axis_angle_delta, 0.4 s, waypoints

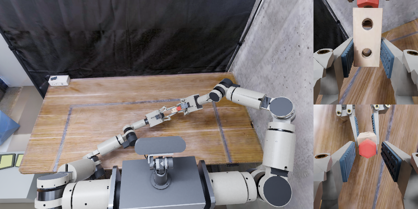R 477 -154 192, 38 38 -84, 86 20 47, 35. L 501 -125 134, 38 -92 -1, -80 -33 -50, 29. Camera -141 25 1130, 57 -4 -82, -6 -100 0

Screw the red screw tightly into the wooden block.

right position: 0.1 0.1 -0.5; rotation: -0.45 -0.47 0.76 2.1; gripper: 3.4
left position: 0.0 0.0 0.0; gripper: 0.0
